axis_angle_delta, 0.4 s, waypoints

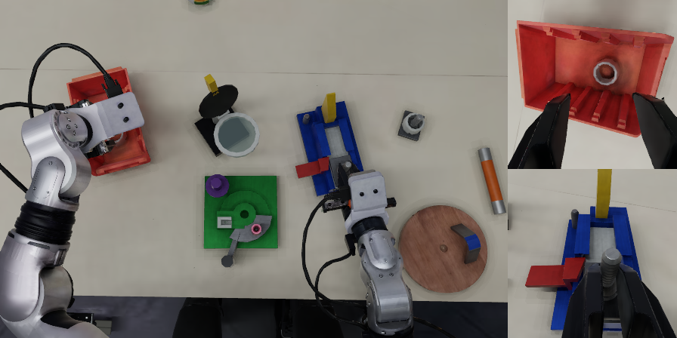R 322 -112 67, 89 21 -41, 23 -97 1, 11. L 369 270 115, 34 -8 -94, -88 -37 -29, 47. Camera 146 33 851, 21 0 -98, 2 -100 0

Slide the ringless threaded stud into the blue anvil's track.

right position: 1.2 0.3 -0.2; rotation: 0.79 0.61 -0.09 0.5; gripper: 0.0
left gripper: 4.8
